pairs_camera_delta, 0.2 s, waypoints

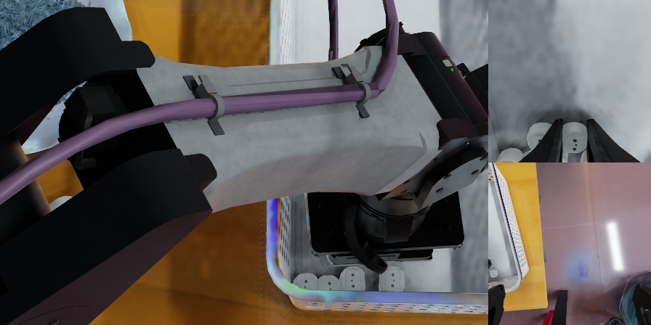R 324 8 496, 12 -10 99, 96 25 -9, 90. L 93 58 781, 0 35 94, 100 -5 2, 16. Camera 770, 0 -34 -94

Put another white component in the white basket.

R: position x=+0 y=+0 z=+0 | L: position x=-8 y=+0 z=-1 rotation rx=-0.4 ry=+0.3 rz=+0.5 grip=-5
